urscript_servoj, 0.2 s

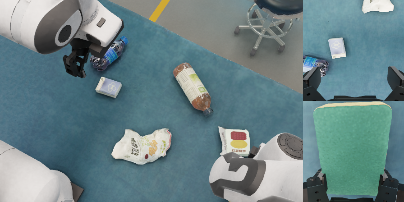R joints 21 -2 -24 -172 -4 156 -44, 245 -257 31, -24 0 -97, 0 -100 0, 55. L joints 0 -41 -1 -154 -1 113 46, 326 242 299, -1 -1 -100, -100 2 1, 85. Camera 30 -77 1008, 35 18 -92, 46 -89 0
servoj([0.3707, -0.0317, -0.4118, -2.9964, -0.0633, 2.7215, -0.7633]) # right
rq_move(90) # right
servoj([-0.0023, -0.7077, -0.0166, -2.6952, -0.0185, 1.9738, 0.8037]) # left
rq_move(0) # left

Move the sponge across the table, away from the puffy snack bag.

servoj([0.3819, 0.0024, -0.4066, -2.9879, -0.0204, 2.7453, -0.7900]) # right
rq_move(1) # right
